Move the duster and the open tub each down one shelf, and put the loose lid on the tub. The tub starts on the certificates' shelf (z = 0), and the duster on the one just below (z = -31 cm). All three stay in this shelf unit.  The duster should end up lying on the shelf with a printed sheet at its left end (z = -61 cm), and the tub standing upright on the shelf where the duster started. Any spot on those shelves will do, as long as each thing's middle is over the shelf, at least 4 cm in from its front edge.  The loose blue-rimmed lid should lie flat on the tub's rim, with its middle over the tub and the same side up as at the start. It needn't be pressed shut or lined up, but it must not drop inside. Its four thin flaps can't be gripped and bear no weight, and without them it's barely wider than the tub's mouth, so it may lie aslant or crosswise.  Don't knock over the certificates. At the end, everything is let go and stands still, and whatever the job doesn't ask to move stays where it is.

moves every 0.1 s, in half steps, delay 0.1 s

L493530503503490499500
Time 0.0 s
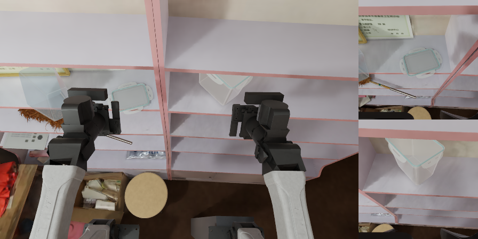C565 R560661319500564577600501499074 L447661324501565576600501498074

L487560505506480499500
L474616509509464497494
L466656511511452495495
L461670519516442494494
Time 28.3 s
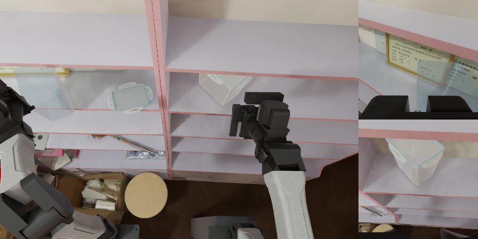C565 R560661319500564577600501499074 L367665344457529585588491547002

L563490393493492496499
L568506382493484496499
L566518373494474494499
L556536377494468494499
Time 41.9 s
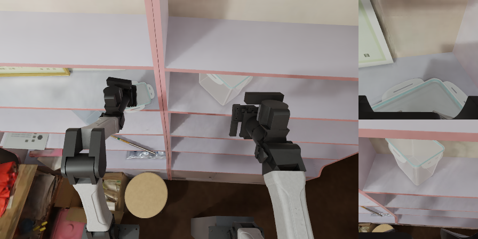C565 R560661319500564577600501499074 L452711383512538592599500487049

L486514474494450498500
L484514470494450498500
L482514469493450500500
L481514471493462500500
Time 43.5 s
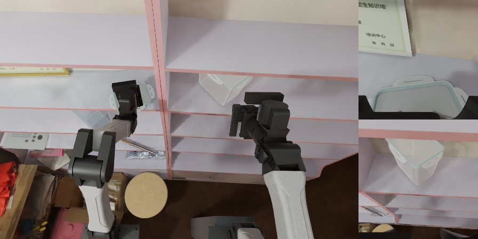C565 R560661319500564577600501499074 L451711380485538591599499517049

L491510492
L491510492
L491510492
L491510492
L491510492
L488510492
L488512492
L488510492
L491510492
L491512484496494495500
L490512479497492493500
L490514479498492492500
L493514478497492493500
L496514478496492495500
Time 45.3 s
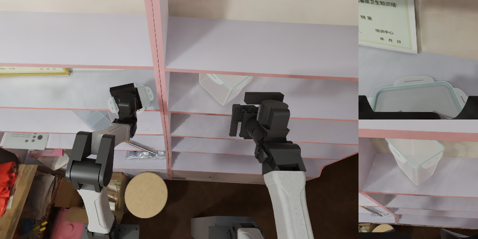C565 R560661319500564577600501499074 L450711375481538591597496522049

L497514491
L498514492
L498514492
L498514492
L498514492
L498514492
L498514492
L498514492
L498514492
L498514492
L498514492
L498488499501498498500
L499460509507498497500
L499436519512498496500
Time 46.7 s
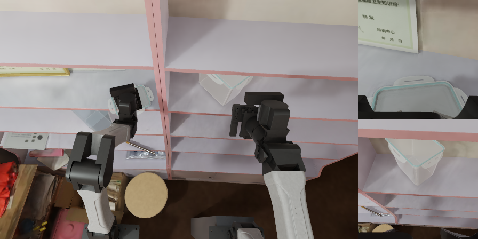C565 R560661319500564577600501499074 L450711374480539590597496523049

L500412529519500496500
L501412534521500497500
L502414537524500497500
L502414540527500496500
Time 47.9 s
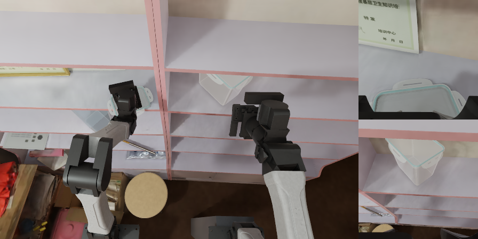C565 R560661319500564577600501499074 L450707375480540589597496524049

L503464521517502500500
L503482514512502501500
L502492508507502500500
hold
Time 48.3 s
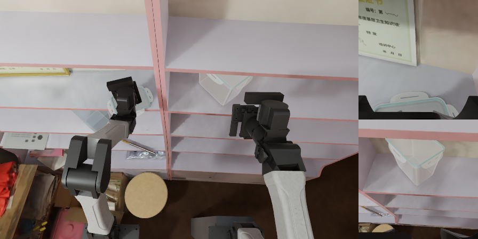C565 R560661319500564577600501499074 L451701378480533592597493523049

L500506500
L499510497
L501512496
L501514496
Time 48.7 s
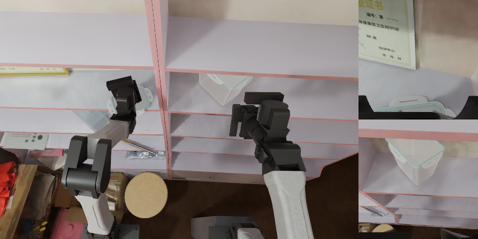C565 R560661319500564577600501499074 L451699379481531593597493523049

L501512496
L501512496
L499512494
L498512496
L493506474499500494500
L489498452501502488500
L480484415504504476507
L473450400513506466507
L474424396523506458509
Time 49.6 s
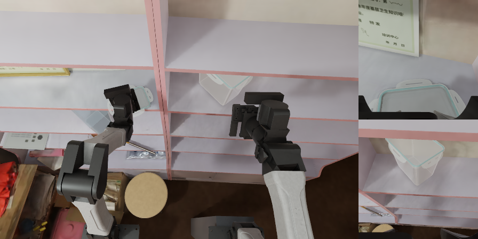C565 R560661319500564577600501499074 L448704365484537591597488522057

L479416399528508454500
L487432405525510452508
L493450406522514450505
L495486436516518443500
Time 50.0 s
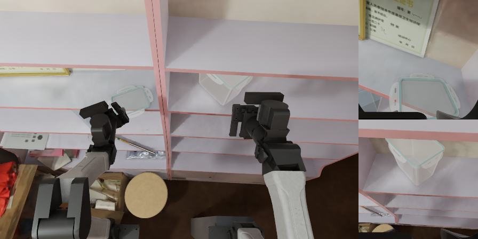C565 R560661319500564577600501499074 L441694347492529595592466518065

L496514459512520438500
L498546492510524432500
L503568507509528426500
L507578514508530423500
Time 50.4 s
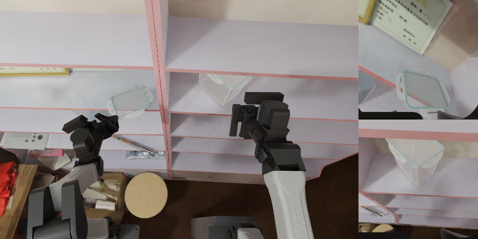C565 R560661319500564577600501499074 L436703343506527596578439513065

L506566516512530424500
L506526523519526436500
L503494531525522449500
L507466526526516469500
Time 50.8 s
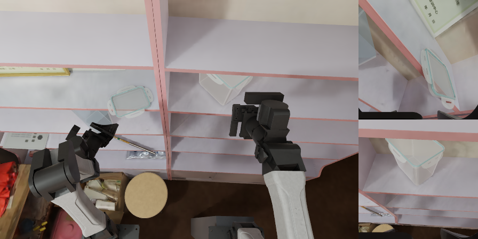C565 R560661319500564577600501499074 L435720343523525594552415509065

L507462519521510483500
L508468510514506490500
L502480508509504494500
L500490507505502496500
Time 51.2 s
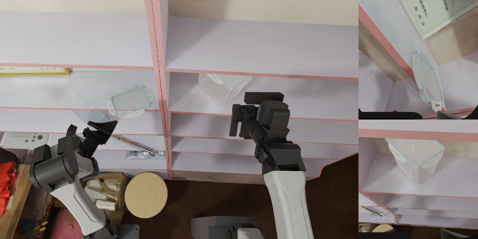C565 R560661319500564577600501499074 L436715345528515595547412500066

L498494506
L497498505
hold
hold
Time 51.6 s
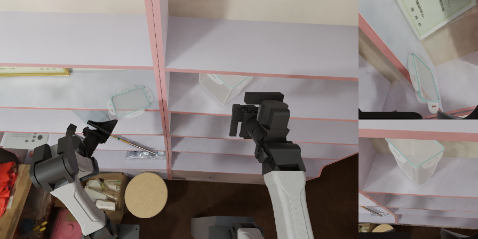C565 R560661319500564577600501499074 L436714346529513595546411498066

hold
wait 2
L504504515496498478500
L510506528493494457500
L515506539491494438500
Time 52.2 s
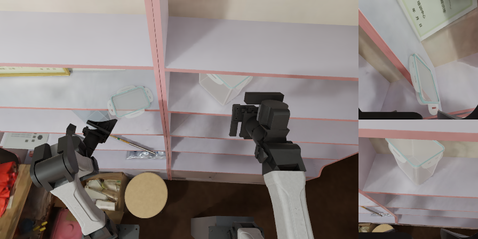C565 R560661319500564577600501499074 L435715348529512595539408500066

L516502540489492430500
L520492545491492438500
L519482547494492448500
L516476547498492467495
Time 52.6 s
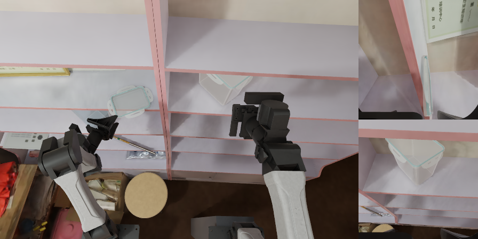C565 R560661319500564577600501499074 L438718353530509595513401506066

L514478548499494480495
L508486532498494489500
L504498519496494492500
L501510506492494494500
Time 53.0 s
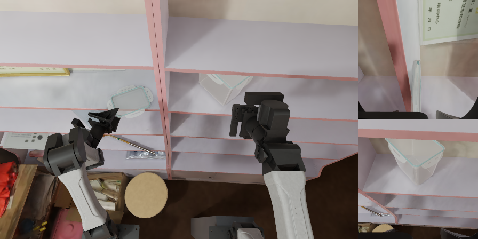C565 R560661319500564577600501499074 L439713359530504595503400503061

L502512504492496497500
L503512502492496497500
L503512502492496497500
L503510502494498498500
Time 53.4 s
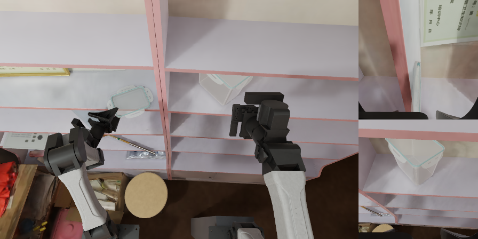C565 R560661319500564577600501499074 L439714360529505596501400505061

L504508501
L503504499
hold
hold
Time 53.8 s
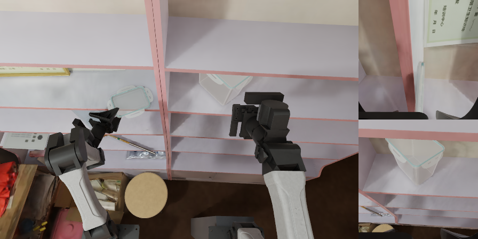C565 R560661319500564577600501499074 L440715360528507596501400507061

hold
hold
L501498498502500501460
L501498498502500501460
L501498498500500500460
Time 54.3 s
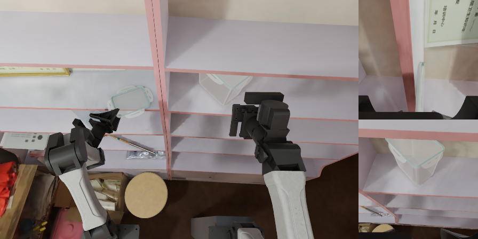C565 R560661319500564577600501499074 L440715360528507596501400507025

L501498498502500501475
L501504498498500499489
L501506498497500501489
L501506498496500499489
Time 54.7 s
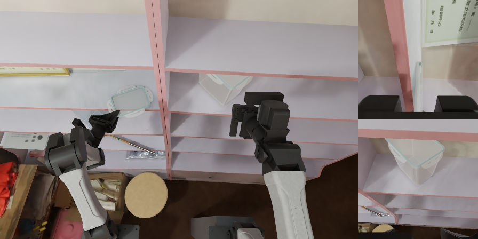C565 R560661319500564577600501499074 L440714360528506596501400506011

L501506498
L501506498
L501506498
L501506498
L501506498
L501506498
L501506498
L501506498
L500506500
L500506500
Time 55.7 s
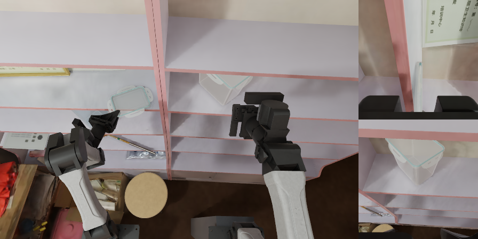C565 R560661319500564577600501499074 L440714360528506596501400506011

L500506500
L498504499
L498506499
L499492502503500499490
L499480504506500499490
L498468506509500501490
L498456506512500501490
L495452489510500499490
L492450476510500499490
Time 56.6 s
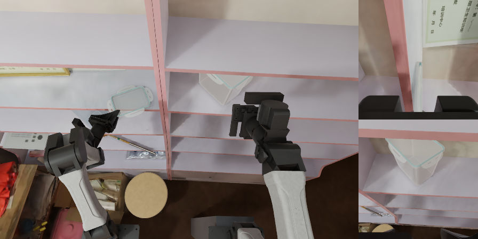C565 R560661319500564577600501499074 L440713360528507596500400508011

L489450466510500499490
L490454469511502502490
L488458478512502503490
L488462482512502503491
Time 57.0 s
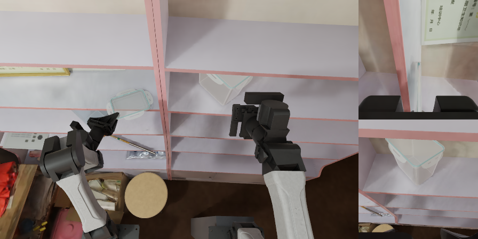C565 R560661319500564577600501499074 L440711355527509596499400510010

L491460484513502502491
L491460484513502502491
L490460483515502503491
L490458483514502504491
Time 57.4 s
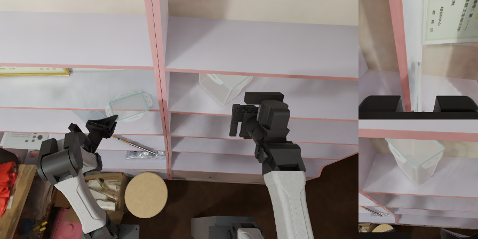C565 R560661319500564577600501499074 L439710352527511596498401512010

L490458486514502504491
L493458493516502506491
L493460500517502504491
L493462503518502505491
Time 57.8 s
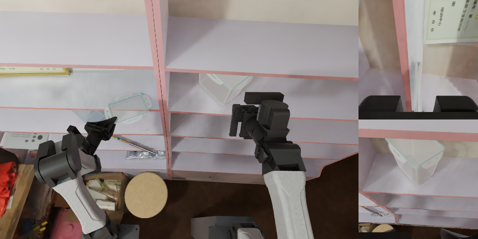C565 R560661319500564577600501499074 L439710350527512595498401513010

L493460503518502505491
L493460503518502505491
L493462503518502505491
L495462504518502505491
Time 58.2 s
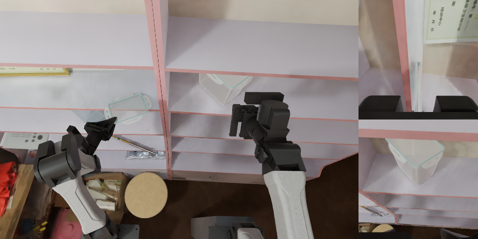C565 R560661319500564577600501499074 L438710349528512595498401513010

L497464505518500505491
L498466506516500506491
L498472506512500503491
L498480506508500503491
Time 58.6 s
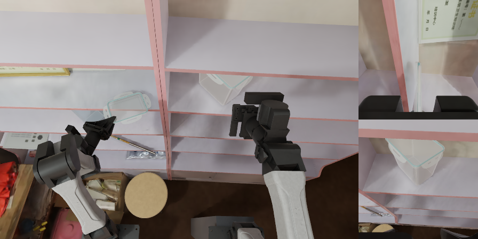C565 R560661319500564577600501499074 L438707349528508596500400508010

L499486504
L499492504
L498496503
hold
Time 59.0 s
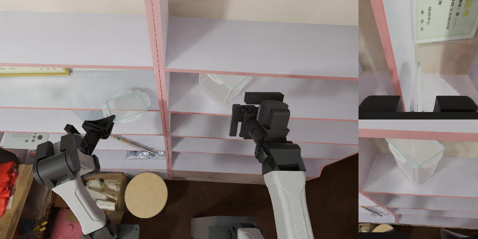C565 R560661319500564577600501499074 L438705350528505596501400505010

hold
hold
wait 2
L494498477
L487494455496500499491
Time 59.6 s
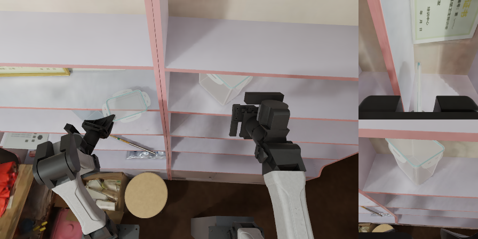C565 R560661319500564577600501499074 L438705350528505596501400505010

L479488416493500500491
L475486387490502501491
L473494378489504502491
L475506382486506503491
